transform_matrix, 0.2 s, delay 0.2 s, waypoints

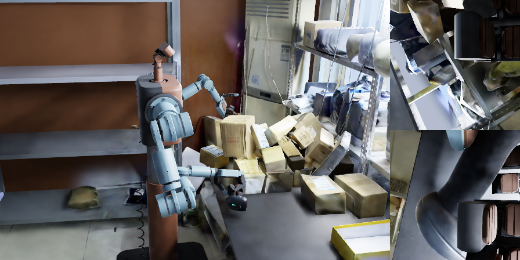R 294 -272 58, -8 -31 -95, -95 31 -2, 30, tips -70 -77 104, -78 -120 115, -53 -127 111, -14 -81 61, 5 -92 52. L 599 617 218, 86 -41 31, 34 -1 -94, 146, tips -81 47 121, -117 209 88, -92 222 82, -12 83 62, 8 92 53. Base. Head 0 50. Camera -209 -1820 966, 19 92 -34, 98 -21 0
right matrix: -0.306 -0.949 -0.079 0.294 -0.897 0.315 -0.309 -0.272 0.318 -0.024 -0.948 0.058; gripper: 0.030; thumb: -0.070 -0.077 0.104; index: -0.078 -0.120 0.115; middle: -0.053 -0.127 0.111; ring: -0.014 -0.081 0.061; little: 0.005 -0.092 0.052
left matrix: -0.392 0.339 0.855 0.599 -0.910 -0.008 -0.414 0.617 -0.134 -0.941 0.311 0.218; gripper: 0.146; thumb: -0.081 0.047 0.121; index: -0.117 0.209 0.088; middle: -0.092 0.222 0.082; ring: -0.012 0.083 0.062; little: 0.008 0.092 0.053
base: 0.000 0.000 0.000
head: 0.000 0.872

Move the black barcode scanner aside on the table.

right matrix: -0.306 -0.949 -0.077 0.302 -0.897 0.315 -0.309 -0.261 0.318 -0.025 -0.948 0.046; gripper: 0.000; thumb: -0.071 -0.076 0.105; index: -0.078 -0.121 0.115; middle: -0.053 -0.126 0.111; ring: -0.014 -0.081 0.062; little: 0.005 -0.092 0.053
left matrix: -0.390 0.339 0.856 0.599 -0.912 -0.016 -0.410 0.617 -0.125 -0.941 0.315 0.219; gripper: 0.147; index: -0.118 0.210 0.087; ring: -0.012 0.082 0.061
base: 0.000 0.000 -0.001
head: 0.000 0.868
